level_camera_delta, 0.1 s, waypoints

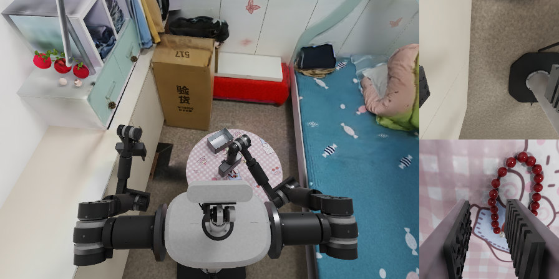R 121 1249 538, 0 100 0, 74 0 67, 23. L -414 1203 601, -1 100 -3, 100 1 1, 80. Camera 1293, 1 85 52, 100 -1 0

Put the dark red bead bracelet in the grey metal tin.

R505516504499492500499 L500499501500500500500
